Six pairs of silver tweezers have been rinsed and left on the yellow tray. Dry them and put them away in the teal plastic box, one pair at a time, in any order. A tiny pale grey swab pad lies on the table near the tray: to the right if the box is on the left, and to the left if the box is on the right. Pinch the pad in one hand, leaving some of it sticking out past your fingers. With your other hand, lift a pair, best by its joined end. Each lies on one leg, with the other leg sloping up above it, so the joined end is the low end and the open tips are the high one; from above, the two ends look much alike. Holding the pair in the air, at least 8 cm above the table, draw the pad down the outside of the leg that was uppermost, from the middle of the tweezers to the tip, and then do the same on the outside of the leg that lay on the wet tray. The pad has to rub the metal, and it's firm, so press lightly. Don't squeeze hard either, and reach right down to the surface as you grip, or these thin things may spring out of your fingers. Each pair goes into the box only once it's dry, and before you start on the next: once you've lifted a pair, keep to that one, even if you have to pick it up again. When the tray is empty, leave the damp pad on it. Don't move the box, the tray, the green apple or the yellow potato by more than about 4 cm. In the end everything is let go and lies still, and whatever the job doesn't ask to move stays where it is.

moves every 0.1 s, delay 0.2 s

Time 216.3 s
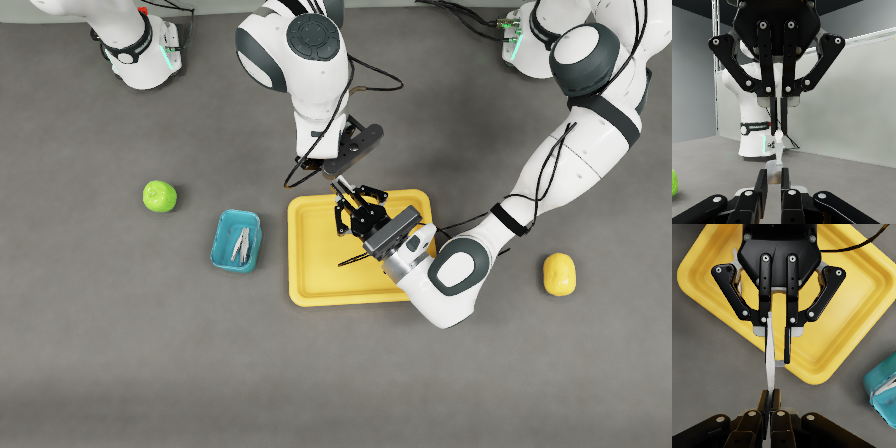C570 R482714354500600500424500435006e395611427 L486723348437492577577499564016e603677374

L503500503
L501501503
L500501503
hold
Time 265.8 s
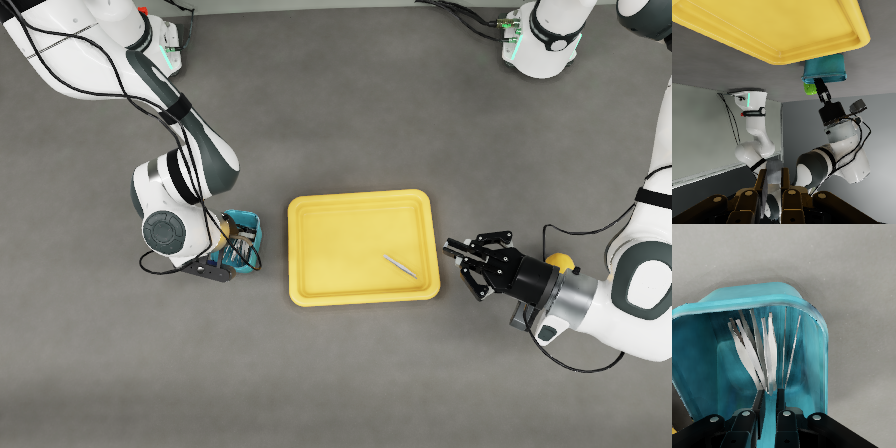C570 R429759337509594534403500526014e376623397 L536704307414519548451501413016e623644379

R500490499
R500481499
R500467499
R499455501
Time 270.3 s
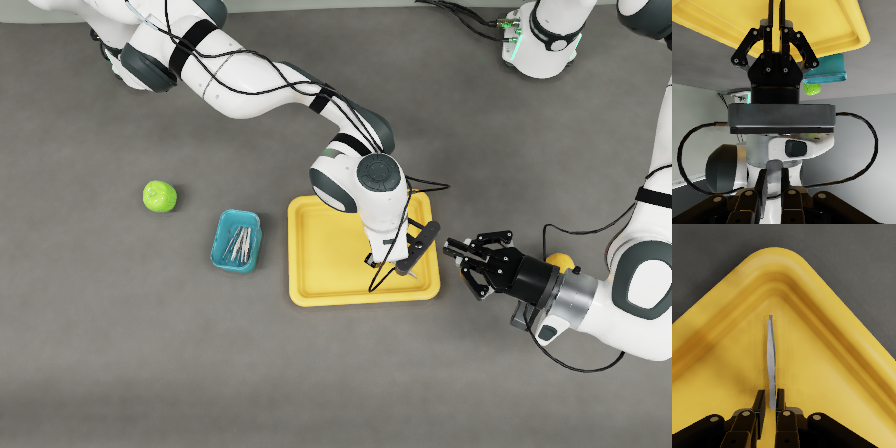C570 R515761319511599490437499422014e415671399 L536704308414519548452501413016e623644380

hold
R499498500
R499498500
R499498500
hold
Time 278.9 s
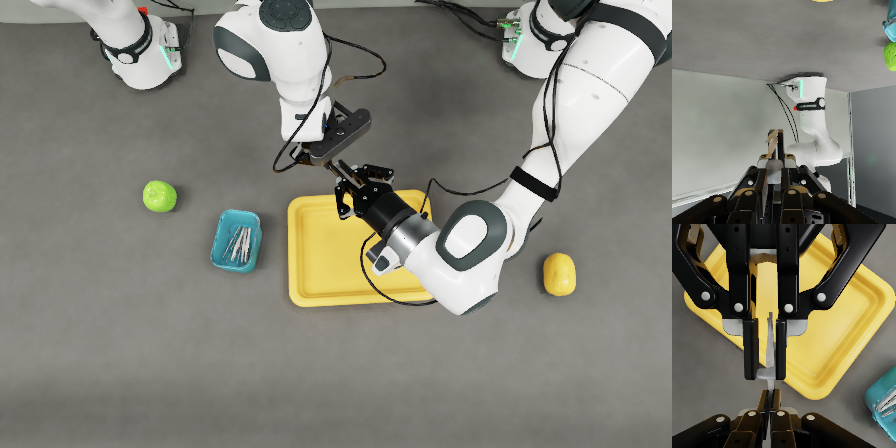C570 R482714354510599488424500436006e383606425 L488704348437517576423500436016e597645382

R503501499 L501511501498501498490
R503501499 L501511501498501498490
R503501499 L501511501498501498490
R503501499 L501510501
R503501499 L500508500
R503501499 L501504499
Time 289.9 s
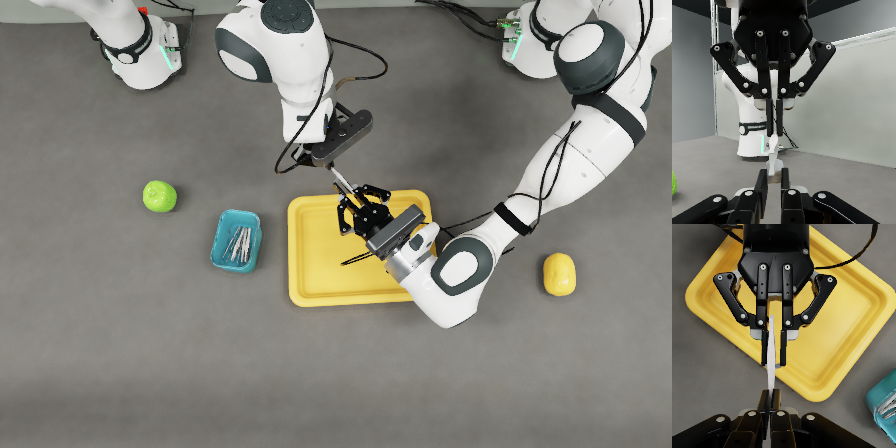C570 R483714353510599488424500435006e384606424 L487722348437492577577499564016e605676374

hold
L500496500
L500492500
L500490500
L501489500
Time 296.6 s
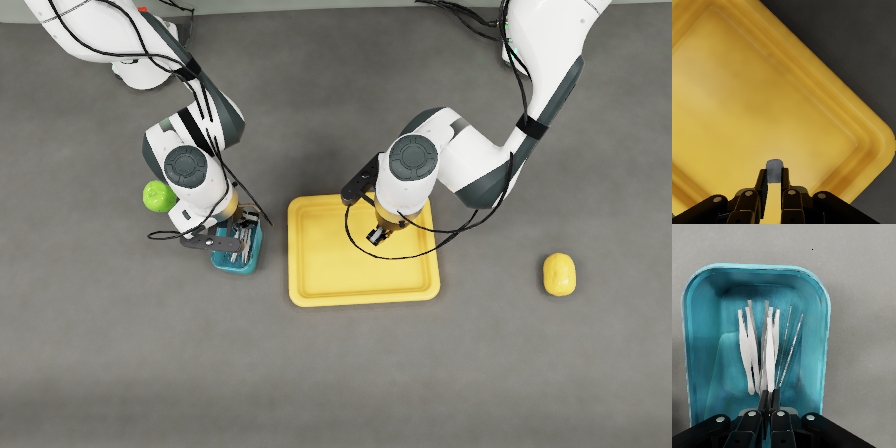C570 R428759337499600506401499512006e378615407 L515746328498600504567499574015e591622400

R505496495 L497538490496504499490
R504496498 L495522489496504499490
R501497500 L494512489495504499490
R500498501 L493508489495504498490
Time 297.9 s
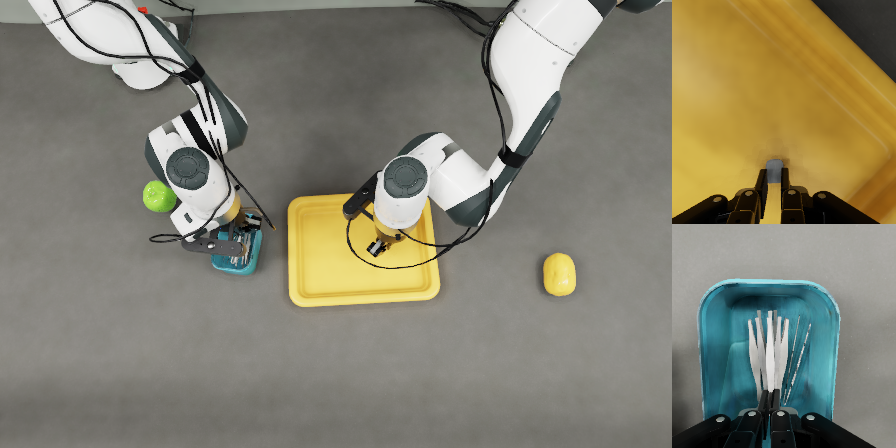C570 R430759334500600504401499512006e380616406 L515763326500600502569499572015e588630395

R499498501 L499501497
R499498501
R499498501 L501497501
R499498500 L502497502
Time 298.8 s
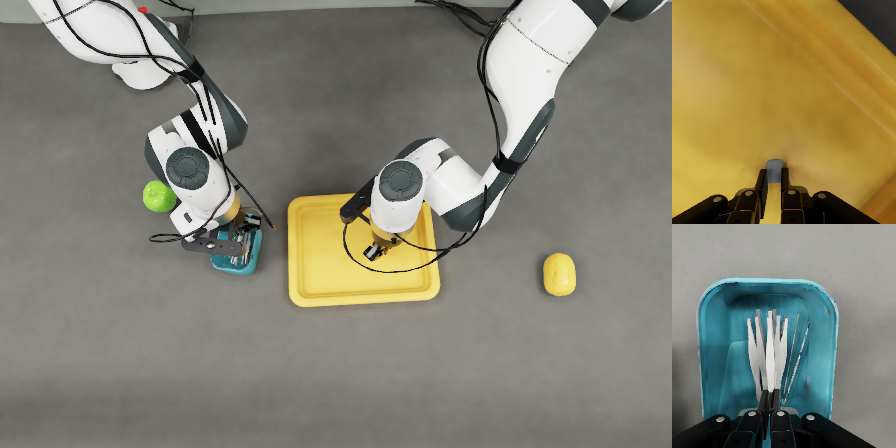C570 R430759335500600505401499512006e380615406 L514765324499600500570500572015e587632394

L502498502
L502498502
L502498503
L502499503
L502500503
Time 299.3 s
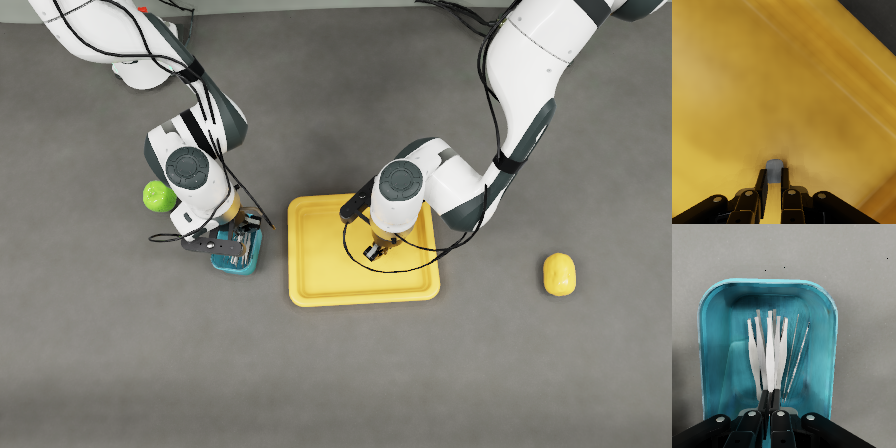C570 R430758335500600505401499512006e380615407 L514764324499600500570500572015e587632394

L502500502
hold
hold
hold
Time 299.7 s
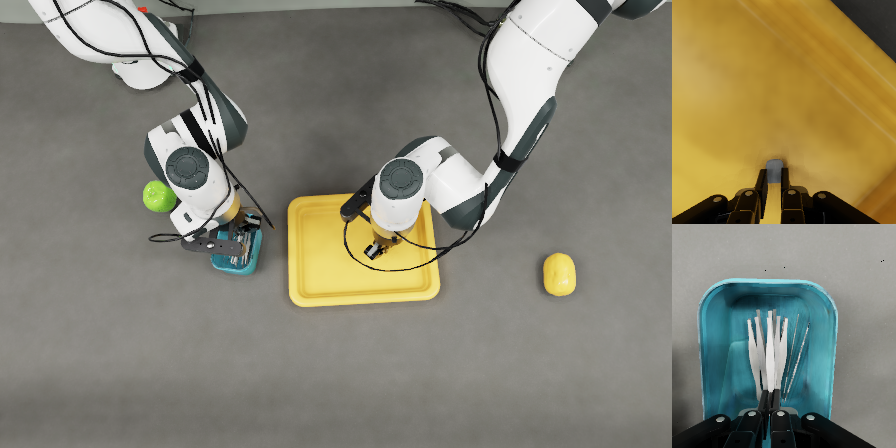C570 R430758335500600505401499512006e380615407 L514764325500600500570500572015e587631394

hold
R500500501500500499514 L499500500500500500540
R500500501500500499508 L499500500500500500540
R500500500500499499508 L499500500500500500540
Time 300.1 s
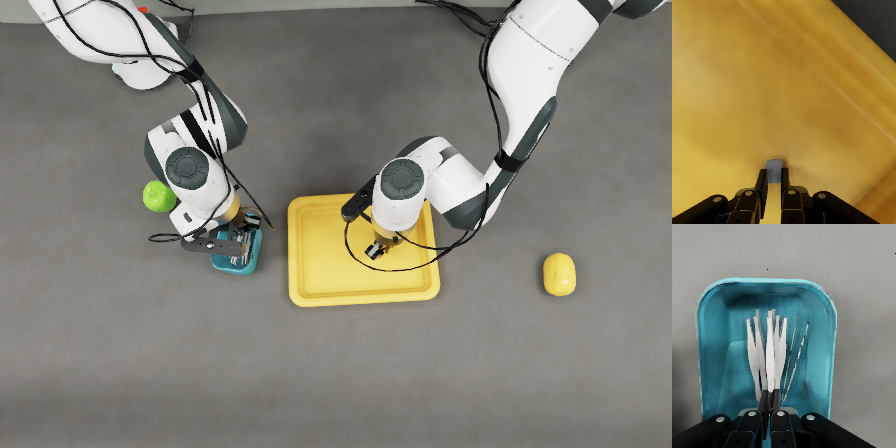C570 R430759335500600505401499513006e380615407 L515764325500600500570500572015e587631394

L499500500500500500536
L499500500500500500524
R502499500 L499500500500500500512
R502499500
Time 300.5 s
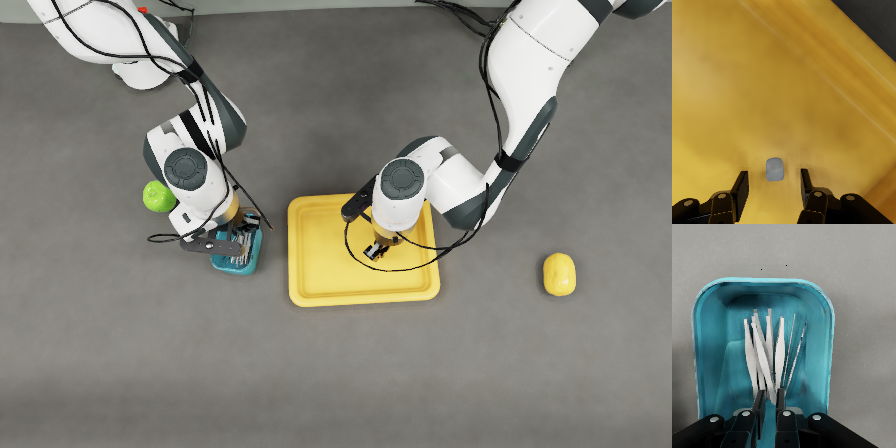C570 R429759335500600505401499512014e379615407 L515764325500600500570500572054e587631394

R502500500
R502500501
hold
hold
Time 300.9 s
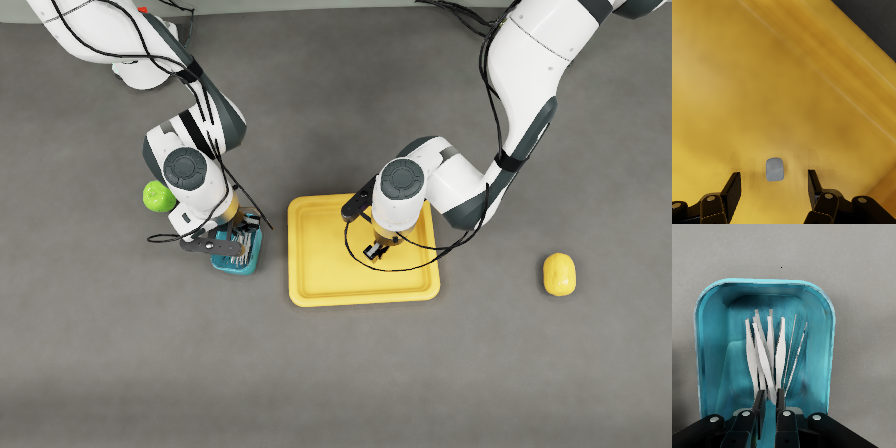C570 R429759335500600505401500512014e379615407 L515764325500600500570500572061e587631394

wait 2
R500492499 L499490500
R500484499 L499480500
R500464500 L500458500
R499447502 L502439501
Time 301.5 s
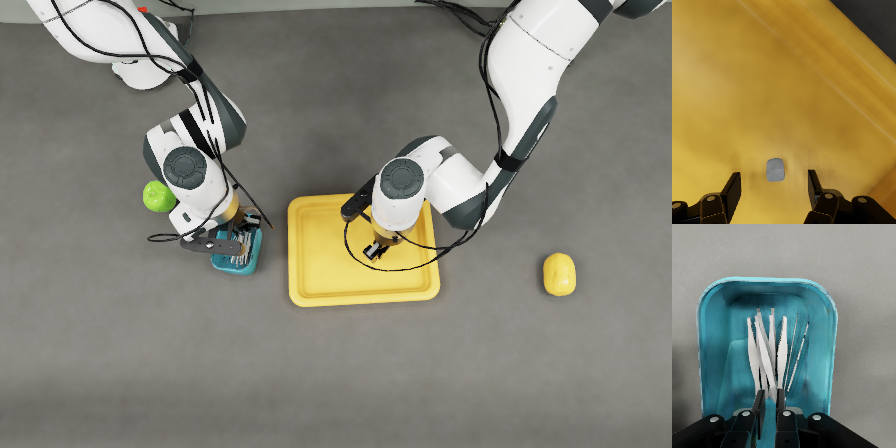C570 R430758335501600504401500512014e379615407 L514763325499600500570500572061e588630395

R498434503 L512425503
R498427503 L521419505
R498428503 L534425507
R498432502 L544435509503501501500
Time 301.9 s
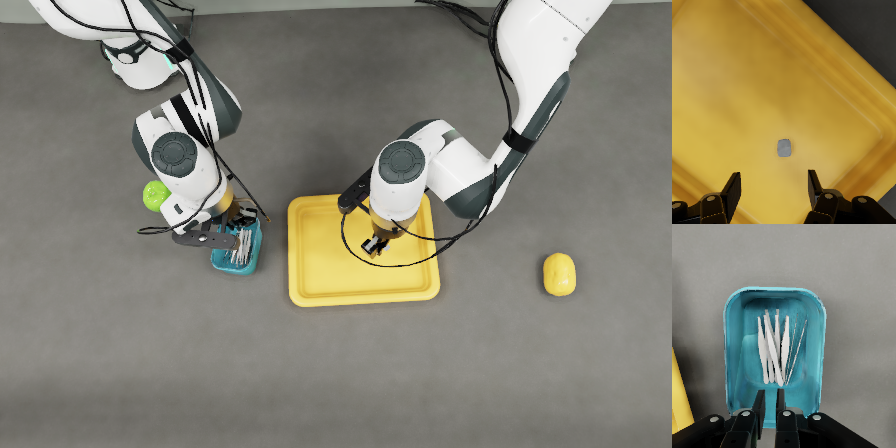C570 R430744334501600504401501512014e376610413 L514747323500600498569502572061e590624399

R499448500 L543457510503502501500
R500462498 L538476511504502501500
R501480497 L524492511504502501500
R501492496 L511500511504501502500
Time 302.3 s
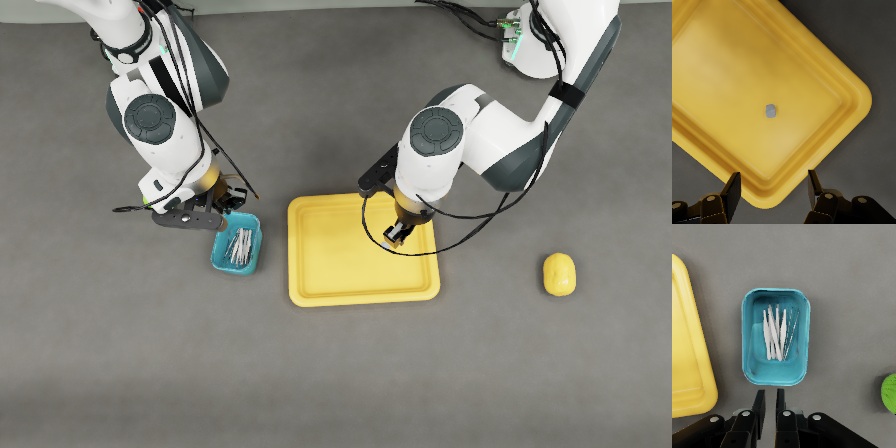C570 R429725336501600503401501512014e372603423 L525728322501600497569502572061e597613407

R502499495 L501503510504501502500
R502500495 L497502508503502502500
R502500495 L496500506503502503500
R502500495 L497499504503501503500
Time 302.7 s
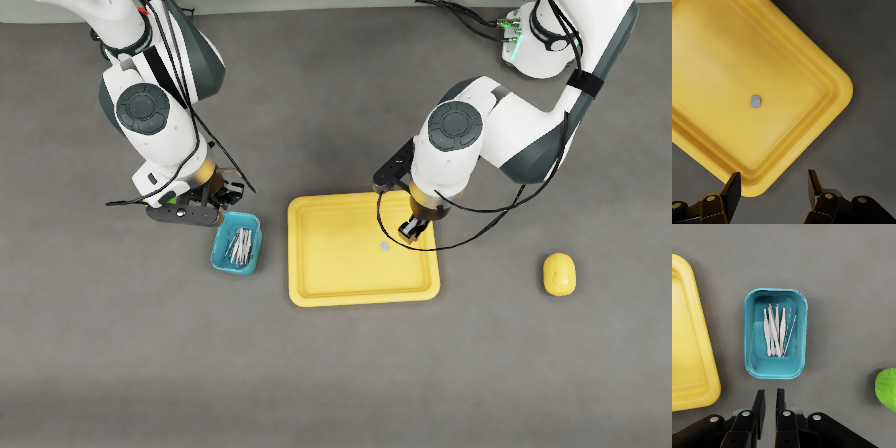C570 R429721336501600503401501512014e371602425 L530727324502600498569500572061e600610410

R503500494 L498499503502501502500
R503501494
R503503495
R503504496
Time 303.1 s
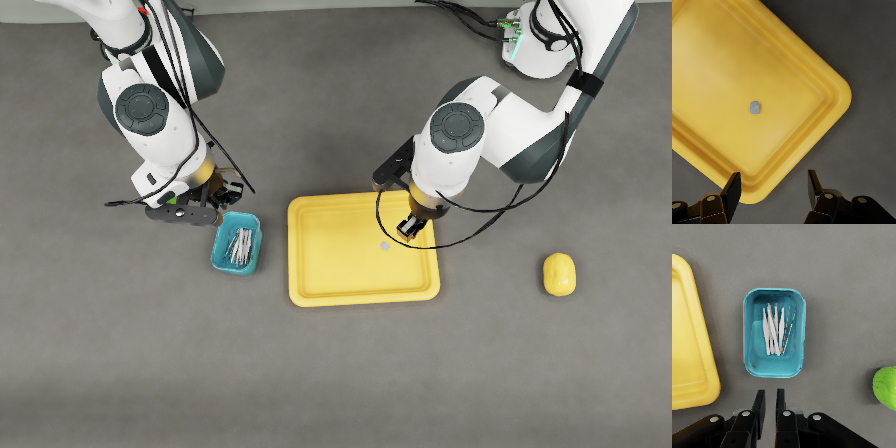C570 R429720336501600504401500512014e371602425 L529727325500600500570500572061e600610410

R502504498
R501502499
hold
hold
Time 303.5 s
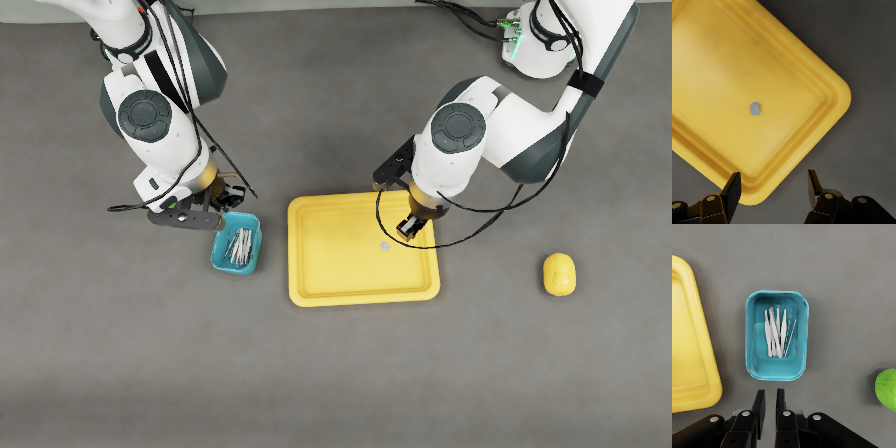C570 R430721335501600505401500512014e372603424 L529727325500600500570500571061e600610410

R499498501
R499498501
R499499502
R499499502
R499499502
R498499501
R498499501
R498499501
R498499501
R498499501
R498499501
R498499501
R498499501
R498499501
R498499501
R498499502
R499500502
R499500502
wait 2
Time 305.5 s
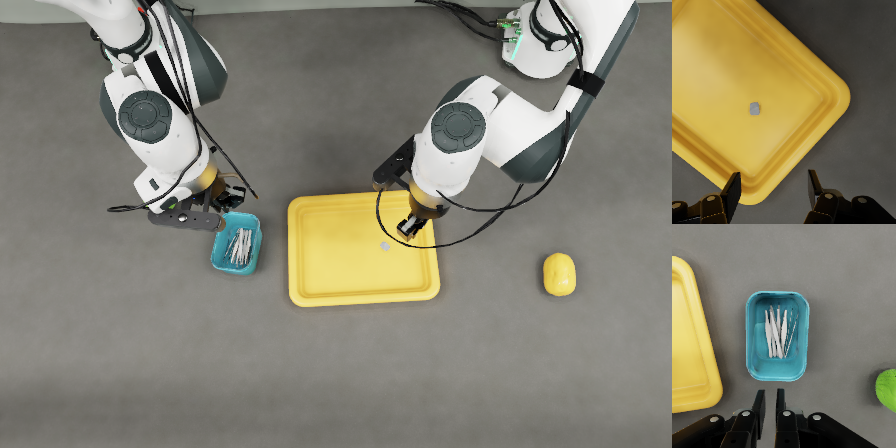C570 R430721335501600505401500512014e372603423 L529727325500600500570500571061e600610410

hold
hold
hold
hold
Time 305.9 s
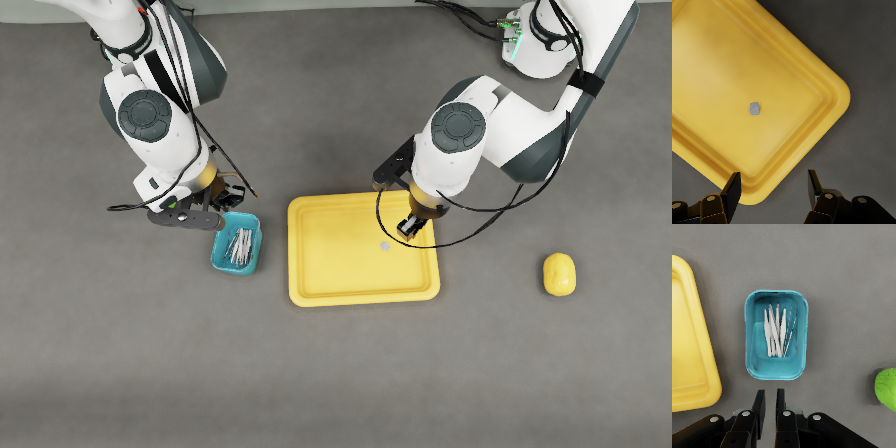C570 R429721335501600505401500512014e371603424 L529727325500600500570500571061e600610410

done
